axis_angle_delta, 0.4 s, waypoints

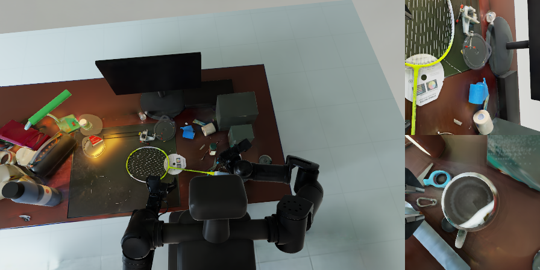R 309 -93 84, 0 1 -100, -84 -54 0, 28. L 254 221 131, 81 -13 -57, -15 -99 2, 107. Camera 28 37 1344, 33 -1 -94, -4 -100 0

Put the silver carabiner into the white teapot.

right position: 0.6 -0.4 -6.4; rotation: 0.07 0.30 -0.95 1.0; gripper: 2.1
